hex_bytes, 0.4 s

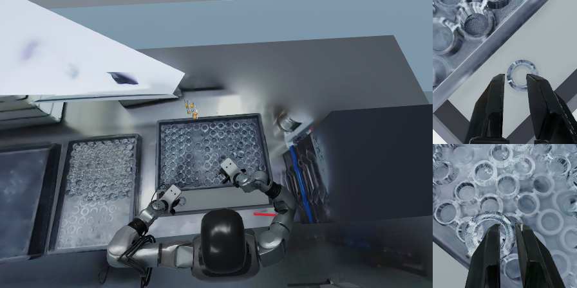R 52 934 235, -42 78 47, 75 1 66, 12. L -170 988 123, 36 86 37, 75 -3 -66, 19. Camera 1053, 1 93 37, 100 -1 0

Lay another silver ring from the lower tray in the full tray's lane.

99D75095D7C07FA867FFF7FF813803800800800C39
